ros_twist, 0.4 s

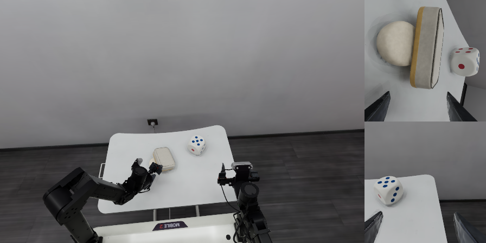R 242 -301 185, 97 -3 -25, -4 -100 -2, 83. L 298 50 70, 64 -46 -62, 31 -58 75, 65. Camera -88 -61 952, 62 -4 -79, -9 -100 -2

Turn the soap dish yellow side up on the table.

right_twist: {linear: {x: 0.000, y: 0.000, z: 0.000}, angular: {x: 0.00, y: 0.00, z: 0.00}}
right_gripper: {position: 0.083}
left_twist: {linear: {x: 0.001, y: -0.002, z: -0.003}, angular: {x: -0.01, y: 0.00, z: 0.00}}
left_gripper: {position: 0.065}
